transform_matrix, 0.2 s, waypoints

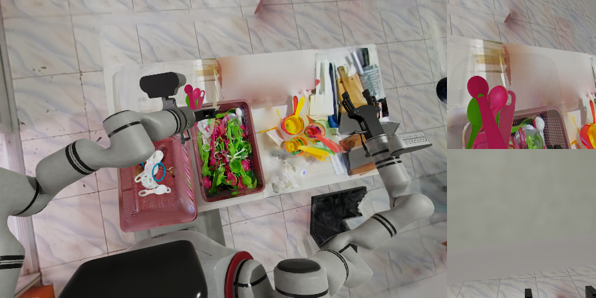R 344 -618 298, 96 -2 -29, -2 -100 1, 63. L 377 -188 212, 23 -56 -79, -19 -83 53, 2. Camera 232 -88 866, 4 -18 -98, -18 -97 17
right matrix: 0.286 -0.018 0.958 0.344 0.006 -1.000 -0.020 -0.618 0.958 0.012 -0.286 0.298; gripper: 0.063
left matrix: 0.953 -0.195 0.234 0.377 -0.031 -0.826 -0.562 -0.188 0.303 0.528 -0.793 0.212; gripper: 0.002

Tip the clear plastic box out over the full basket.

right matrix: 0.288 -0.015 0.958 0.344 0.008 -1.000 -0.018 -0.619 0.958 0.012 -0.288 0.297
left matrix: 0.967 -0.184 0.174 0.353 -0.036 -0.780 -0.625 -0.214 0.251 0.598 -0.761 0.228; gripper: 0.000
